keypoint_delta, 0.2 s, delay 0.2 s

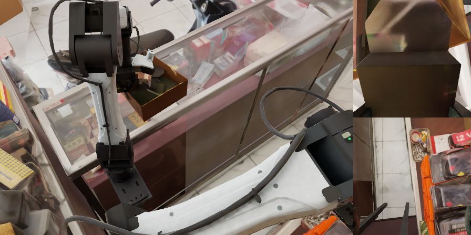R 261 446 165, 41 88 24, 52 -1 -85, 98. L -174 722 627, -6 99 -11, 22 -9 -97, 55. Camera 957, 0 83 56, 100 0 0

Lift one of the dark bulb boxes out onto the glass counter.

R500500500 L418510402547506533502499502
